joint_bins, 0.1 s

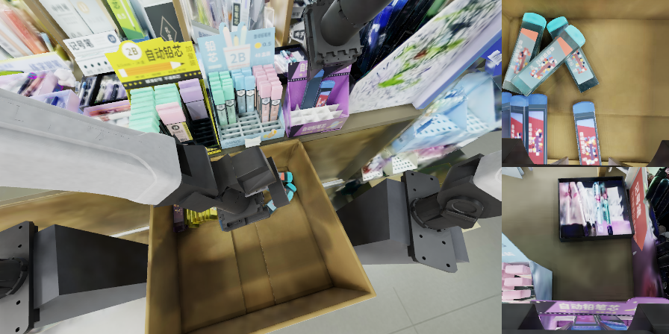R joints -26 87 70 -43 21 30, 293 -217 269, 59 1 -81, 5 -100 3, 27. L joints -11 126 74 -18 1 4, 79 -6 64, 5 -34 -94, -99 -12 0, 45. Camera -42 -28 519, 48 -7 -88, -14 -99 0

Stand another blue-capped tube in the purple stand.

128 128 128 128 128 128 58 128 130 127 129 128 128 164
